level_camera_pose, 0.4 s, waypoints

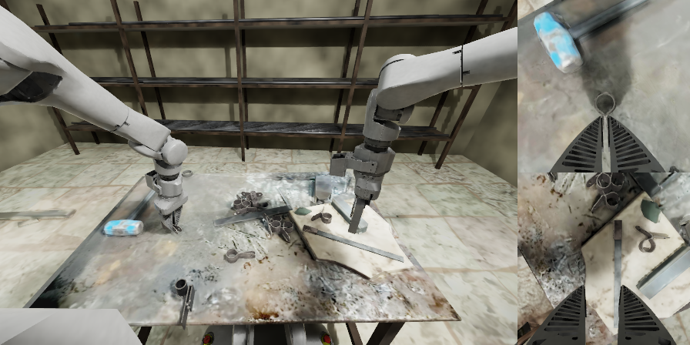R 278 443 461, 0 100 -1, 43 1 90, 58. L -319 549 558, -21 97 12, 53 1 85, 9. Base. Camera 589, 0 51 86, 100 1 0
R570611365500600499543501590058 L420637389479597512553501585009 B500500500

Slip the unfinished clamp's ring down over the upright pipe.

R569610367500600500543500590060 L420629390479597512553501585000
